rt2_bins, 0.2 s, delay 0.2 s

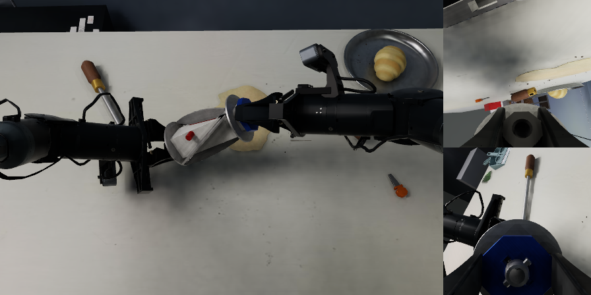R 398 -30 161, 30 87 -40, 44 -50 -74, 52. L 396 95 62, 22 -82 -52, 97 15 18, 26. Camera 66 22 640, 49 -1 -87, -1 -100 0

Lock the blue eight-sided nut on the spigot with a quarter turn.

0 128 128 128 128 128 128 86 127 127 129 125 128 125 255
